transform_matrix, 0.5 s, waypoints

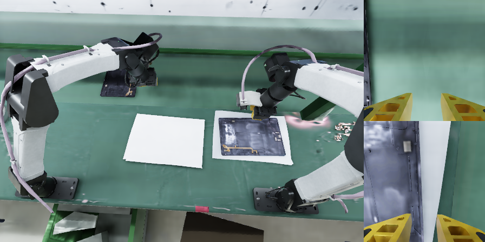R 305 -321 53, 1 17 -99, 100 1 1, 22. L 424 100 51, 29 -8 -95, 2 -100 9, 25. Camera -18 -70 653, 41 3 -91, 5 -100 -1
right matrix: -0.010 1.000 0.008 0.305 0.985 0.008 0.170 -0.321 0.170 0.010 -0.985 0.053; gripper: 0.022
left matrix: 0.956 0.024 0.292 0.424 0.050 -0.995 -0.082 0.100 0.289 0.093 -0.953 0.051; gripper: 0.025

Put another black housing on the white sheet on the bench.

right matrix: -0.033 0.999 -0.013 0.299 0.985 0.035 0.167 -0.319 0.168 -0.008 -0.986 0.047
left matrix: 0.914 0.003 0.405 0.497 -0.004 -1.000 0.016 0.168 0.405 -0.016 -0.914 0.033; gripper: 0.026
